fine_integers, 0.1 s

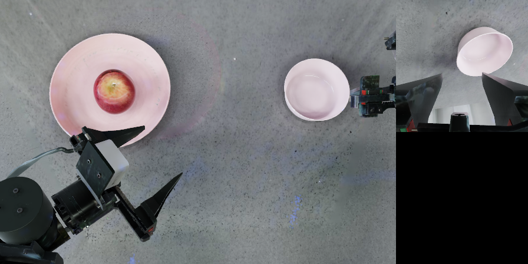R 411 -290 118, 40 18 -90, -1 98 19, 55. L 330 62 193, 51 -82 -27, 83 55 -11, 85. Camera 240 12 719, 22 -2 -98, -10 -100 0
41131,-28979,11750,376,27208,2605,5537,32974,6155,19314,8366,17303,-7787,8500

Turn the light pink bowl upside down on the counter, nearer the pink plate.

42050,-28855,10124,250,28375,3147,5352,33313,5022,17655,8855,17081,-8089,8500
